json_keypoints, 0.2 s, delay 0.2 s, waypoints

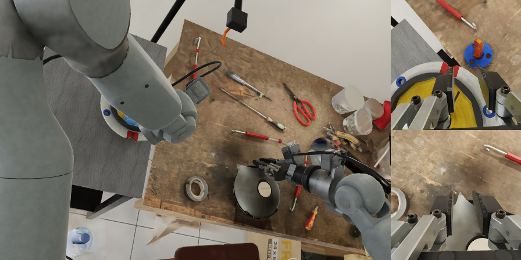R 420 -318 142, 40 25 -88, 52 -86 0, 24. L 519 -48 138, 52 -29 -81, -61 -78 -11, 25. Camera 82 235 926, 40 -37 -84, 11 -89 44
{"right": {"points": [371.2, -347.6, 248.0, 408.2, -299.0, 142.4, 431.0, -336.7, 142.2]}, "left": {"points": [456.8, -13.5, 235.1, 505.2, -65.7, 135.9, 532.5, -30.7, 140.9]}}

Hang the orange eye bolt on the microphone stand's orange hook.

{"right": {"points": [371.4, -347.7, 247.8, 408.4, -298.8, 142.4, 431.3, -336.1, 142.2]}, "left": {"points": [454.6, -60.2, 201.2, 523.7, -104.1, 110.7, 541.1, -63.6, 115.2]}}
